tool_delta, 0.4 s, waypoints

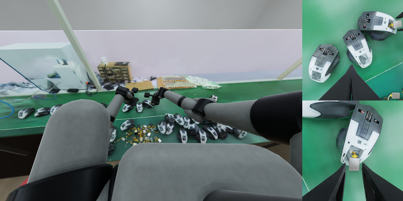R 23 595 538, -30 94 16, 18 -11 98, 29. L -137 539 485, 17 89 42, 93 -1 -36, 0. Base. Camera 637, 1 72 70, 100 -1 0

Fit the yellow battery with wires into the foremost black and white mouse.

R500500500500500500481 L500500500 B500500500
